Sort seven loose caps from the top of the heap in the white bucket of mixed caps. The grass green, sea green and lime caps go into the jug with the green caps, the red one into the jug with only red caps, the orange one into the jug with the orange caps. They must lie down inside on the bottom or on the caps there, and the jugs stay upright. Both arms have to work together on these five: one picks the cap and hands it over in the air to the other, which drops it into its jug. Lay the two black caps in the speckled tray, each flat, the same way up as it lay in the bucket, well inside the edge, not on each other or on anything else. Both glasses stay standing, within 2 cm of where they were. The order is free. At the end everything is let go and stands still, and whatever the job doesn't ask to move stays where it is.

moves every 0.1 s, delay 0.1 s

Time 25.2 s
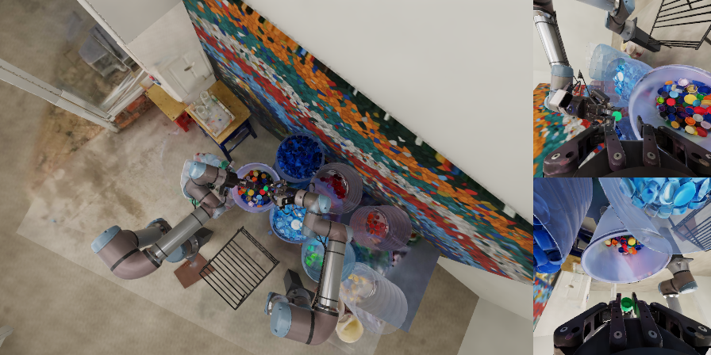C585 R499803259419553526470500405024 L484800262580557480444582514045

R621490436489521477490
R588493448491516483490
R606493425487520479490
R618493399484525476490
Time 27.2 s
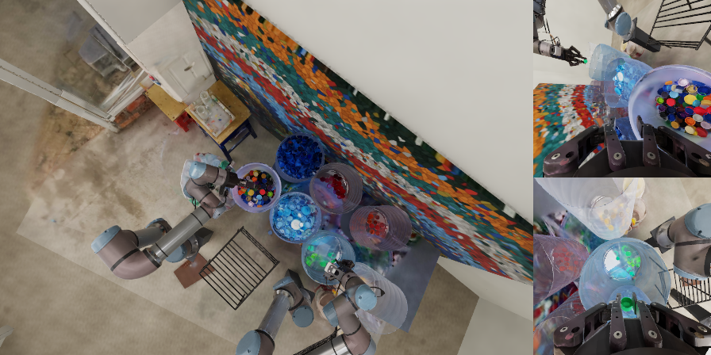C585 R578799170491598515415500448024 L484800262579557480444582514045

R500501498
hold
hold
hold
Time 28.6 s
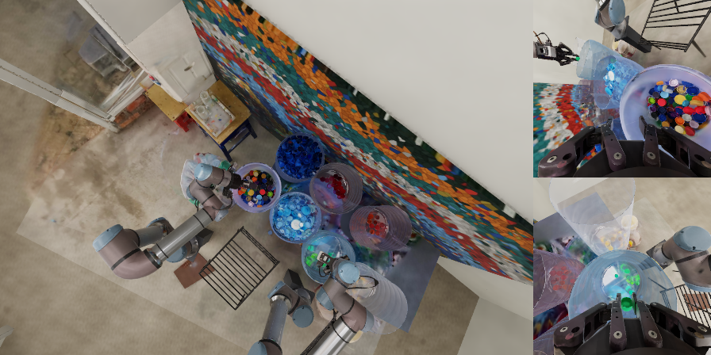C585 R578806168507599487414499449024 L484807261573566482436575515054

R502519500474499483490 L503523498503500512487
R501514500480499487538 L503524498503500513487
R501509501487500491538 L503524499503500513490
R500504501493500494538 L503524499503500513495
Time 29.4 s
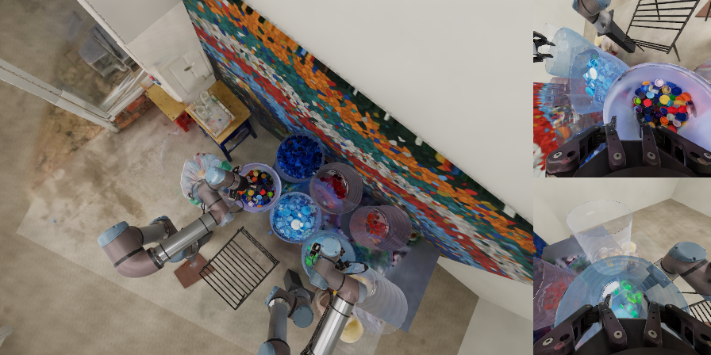C585 R579812168523589461414500449061 L486819260556582486420557519041

R499482503524500514500 L503524498503500514500
R499480503526500515500 L503524499503500514500
R499479503527499516500 L503524499504500514500
R499478503528499516500 L503523499504500514500
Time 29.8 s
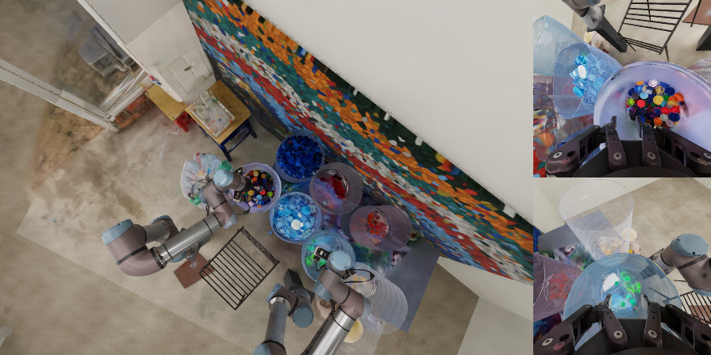C585 R578808168513596477414499449061 L486825260546588489414547521041

R499478503528499516500 L503523498504500514500
R499477503528500516500 L503523498503500514500
R499477504528500515500 L503524498503500514500
R495481507522499513500 L503524498503500514500
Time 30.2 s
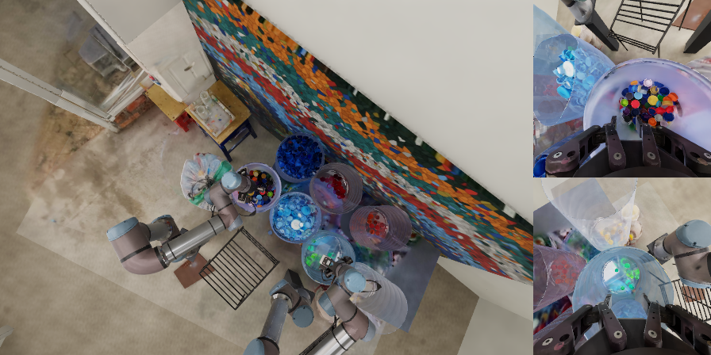C585 R578804169501600496414499448061 L487830259537593491410538522041

R492486511516498510500 L503524499503500514500
R488490514511497507500 L503524499503500514500
R486493516507497505500 L503524499504500513500
R484494518506496504500 L503524498504500513500
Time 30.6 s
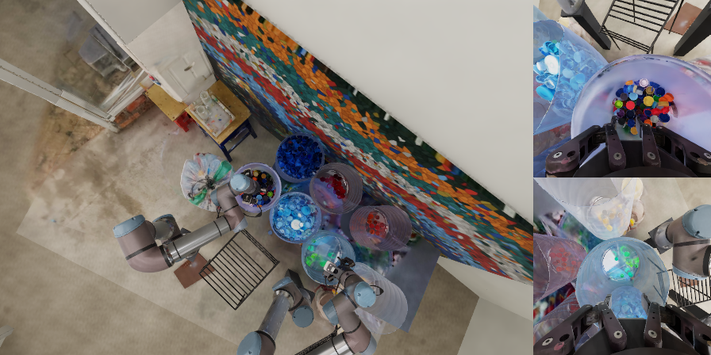C585 R576799171490599514415498447061 L487837259524597494406525523041

R484495518505496504500 L503524498504500513500
R484497518504496504500 L503523498503500513500
R484497518504496504500 L503523498502500511500
R484497518504496504500 L503523499502500509500
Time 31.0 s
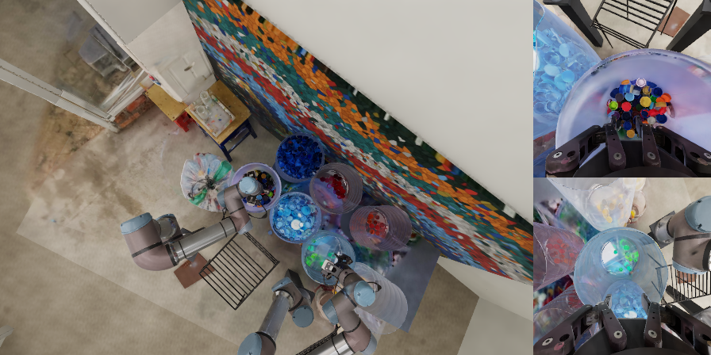C585 R573799175486598517417498445061 L488842258513599497404514523041

R483498519504496504500 L503524499502500508500
R483498519504496504500 L503524499502500507500
R484498518504496504500 L503523499502500506500
R485497517504496504500 L503522498501500505500
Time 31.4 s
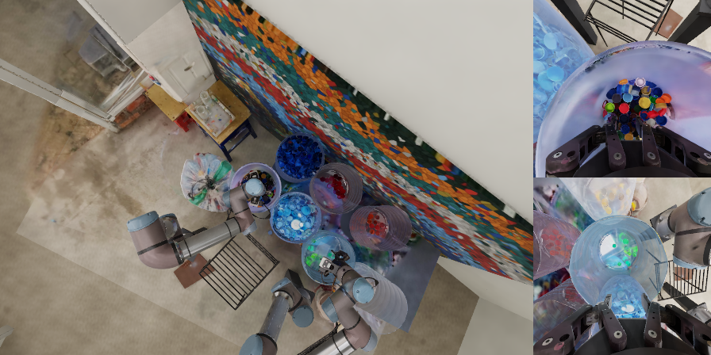C585 R569798178482597519419496442061 L488847258507600498403507523041

R486497516503496503500 L503520498501500505500
R488497515503497503500 L503519499501500504500
R489498514503497503500 L503517499501500504500
R491498512503498502500 L502514499501500503500
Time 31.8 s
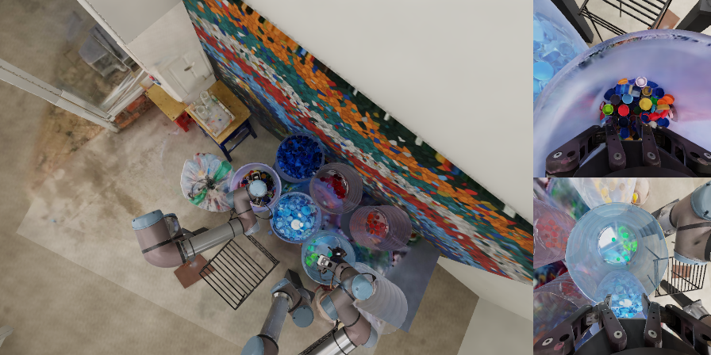C585 R565798182478595520421495439061 L489853258502600499403502524041

R492498511503498502500 L502513499
R492498510502498502500 L502511499
R493498509502498501500 L501511500
R493498508502498501500 L501511499
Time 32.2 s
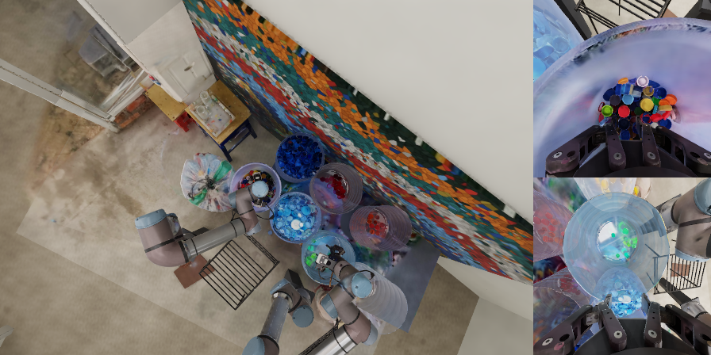C585 R563798185476595521422494438061 L490856258500600500403500524041

R494498508502498501500 L501511500
R494498507 L501510499
R495498507 L501509499
R495498507502499501500 L501508499
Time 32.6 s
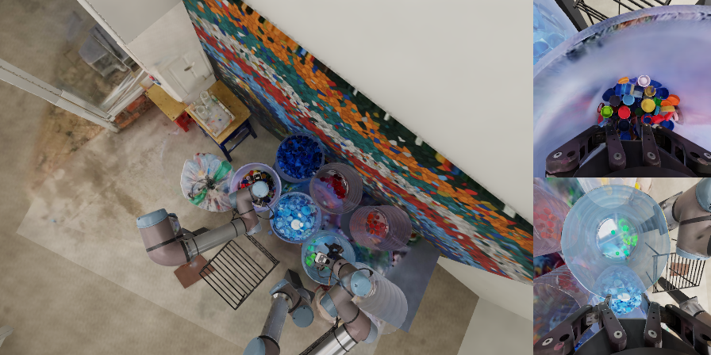C585 R562798186475594522423494437061 L490858258500600500403500524041

R496498506 L500507500
R496498506502499501500 L500507500
R497498505 L500506500
R497498505 L500506500
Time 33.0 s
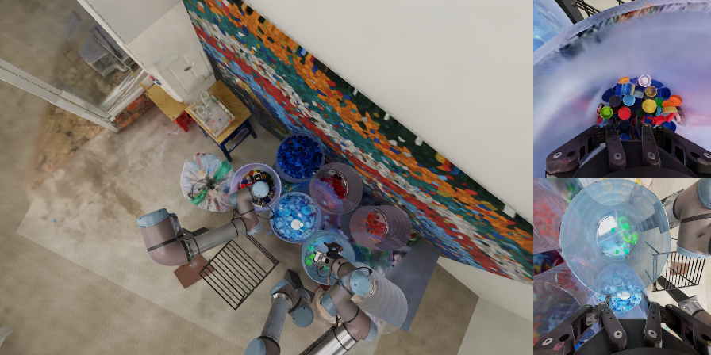C585 R560798187474594522423494436061 L490860258500600500403500524041

R497498505502499501500 L500506500
R497498505 L500505500
R497498504 L500505500
R497499504 L500505499
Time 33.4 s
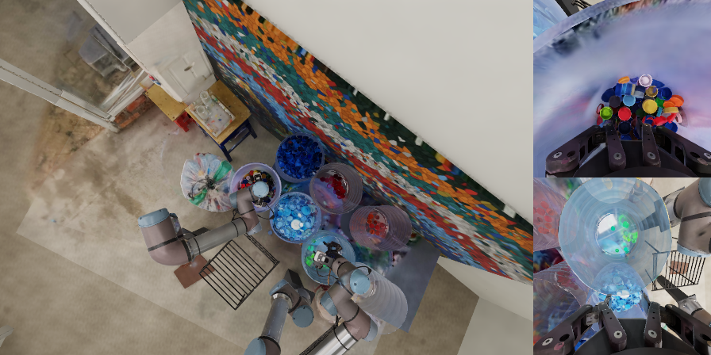C585 R560798188473594523423493436061 L490861258500600500403500524041

R498499504501498501500 L500505499
R498499504 L501505499
R497499505 L501505499
R497498504 L501505500
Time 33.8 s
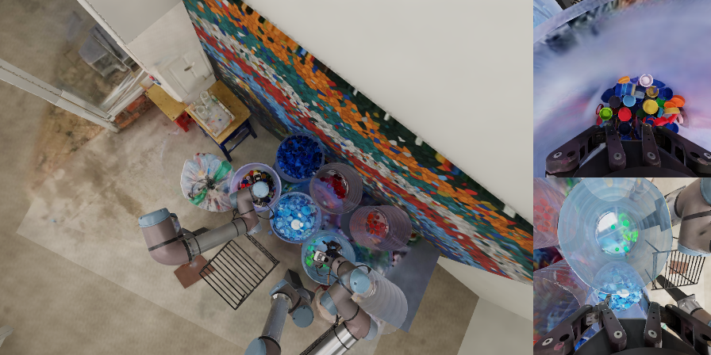C585 R559798189472593523424493435061 L490862257500600500403500524041

R497498504 L500505500
R498498503 L500504500
R499498502 L500503500
R500498502
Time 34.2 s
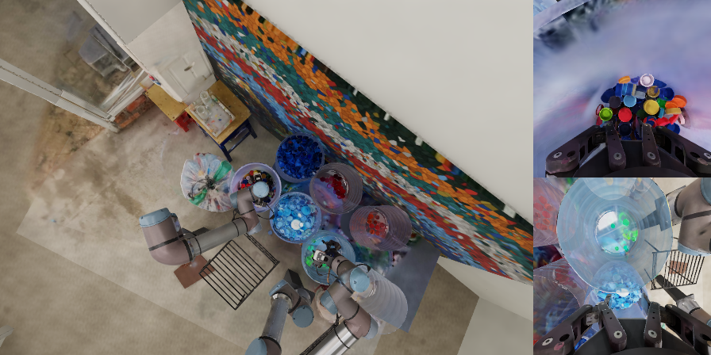C585 R559798190471593523425493435061 L490863257500600500403500524041

R500498501
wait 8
R496501505501499501500 L500505500
R492501509502498502500 L500510500
R488502513503497503500 L500515500
R484502516503496504500 L500519500
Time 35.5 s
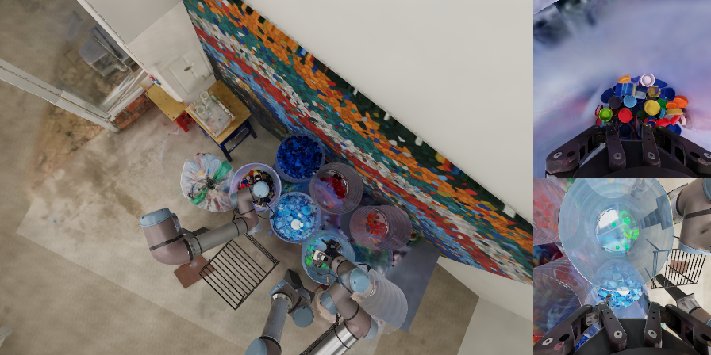C585 R558797191471593524425494434061 L490864257500600500403500524041

R483503517503496505500 L500521500
R483503517503496505500 L500521500
R483503518503496505500 L500520500
R482503518503496504500 L500520500
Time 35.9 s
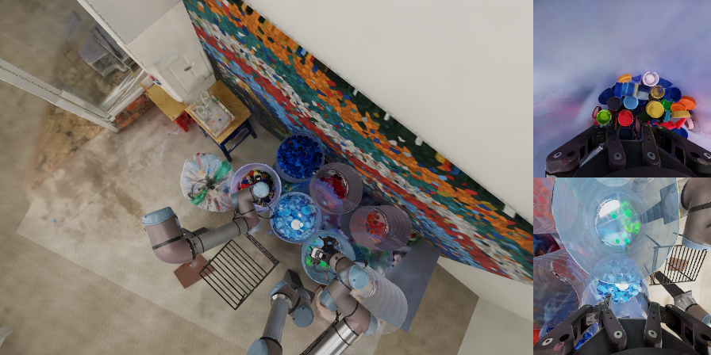C585 R554797195467591526427493432061 L490869257500600500403500524041

R482503518503496504500 L500517500
R482502518503495504500 L500515500
R482503518502495504500 L500510500500500500460
R482502518502495505500 L500507500500500500460
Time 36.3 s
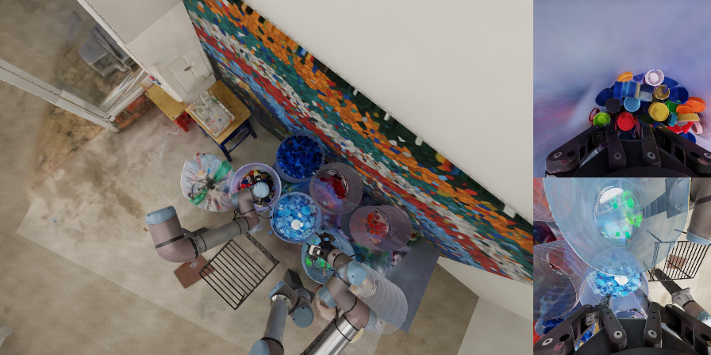C585 R550798199463589527430493429061 L490873257500600500403500524041

R482502518503495505500 L500504500500500500460
R482501519503496505500 L500502500
R482502519503496505500 L500501500500500500467
R482502519503496504500 L500501500500500500467
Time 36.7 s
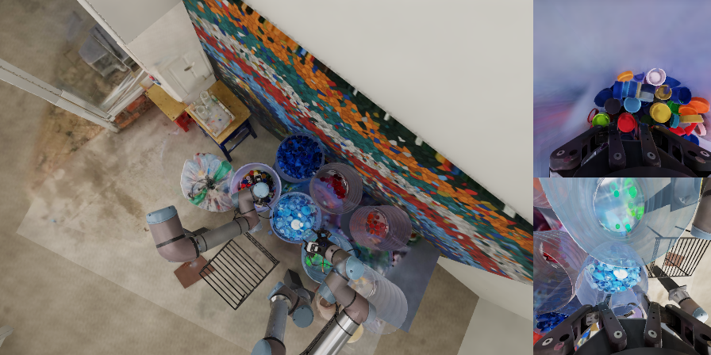C585 R547798203459587527433492426061 L490874257500600500403500524033

R482501518503496504500 L500500500500500500467
R482501517503496504500 L500496500
R483501517503496504500 L500492500
R482501518503496504500 L500486500
